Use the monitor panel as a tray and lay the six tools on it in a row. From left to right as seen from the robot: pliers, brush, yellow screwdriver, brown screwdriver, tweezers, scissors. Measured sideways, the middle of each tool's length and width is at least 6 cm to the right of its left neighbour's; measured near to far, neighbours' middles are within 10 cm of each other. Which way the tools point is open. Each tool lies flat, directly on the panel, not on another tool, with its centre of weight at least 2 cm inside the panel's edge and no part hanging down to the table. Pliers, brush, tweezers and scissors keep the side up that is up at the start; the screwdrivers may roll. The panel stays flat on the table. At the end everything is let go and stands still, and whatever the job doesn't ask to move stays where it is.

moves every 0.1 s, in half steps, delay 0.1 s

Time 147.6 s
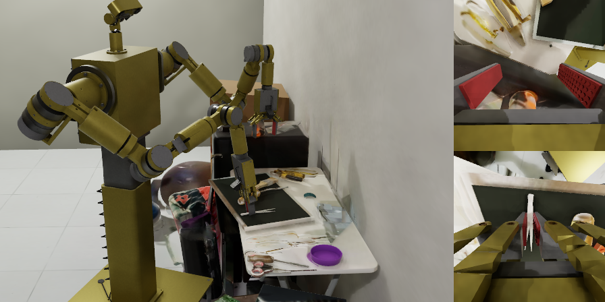C520 R521709670517598507462500592021e450640617 L539679779498600501410498457084e511650813

R499500498500500500506
hold
hold
hold
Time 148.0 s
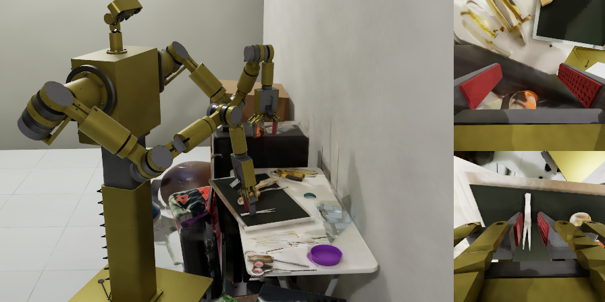C520 R521709670517598507461500592024e450640617 L539679779498600501410498457084e511650813

R500496500
R500492500
R500484500500500500537
R500476500500500500537
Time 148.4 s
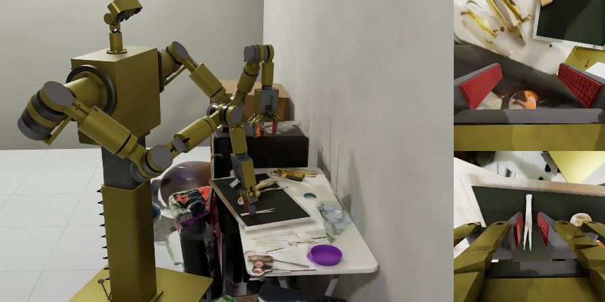C520 R521708669516598507462500592035e450640617 L539679779498600501410498457084e511650813

R503472501500500500526
R503478501500500500508
R500490500
hold
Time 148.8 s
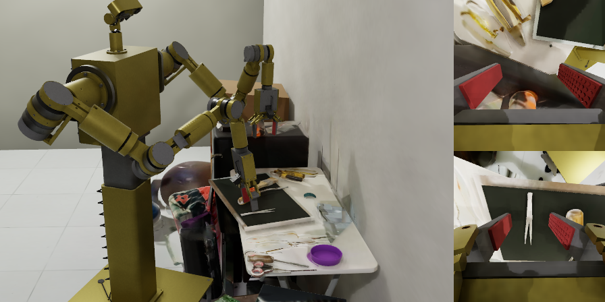C520 R521704669516598507462500592060e451638617 L539679779498600501410498457084e511650813

hold
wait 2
R504500488e499500496
R518498455501508502500e498502484
R533500414503516503500e495502470
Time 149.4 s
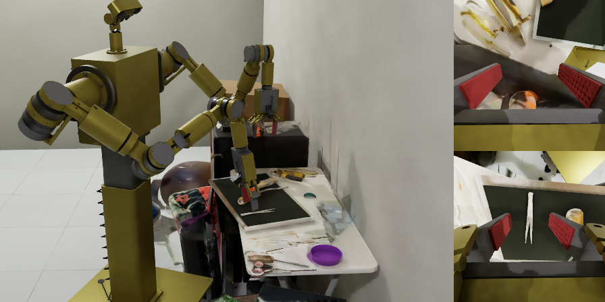C520 R522703666516598507464499593060e451638615 L539679779498600501410498457084e511650813

R539502373503522503500e493506456
R536504342506526504500e490506448
R526506325508528505500e486506443
R510508316509530507500e483504442
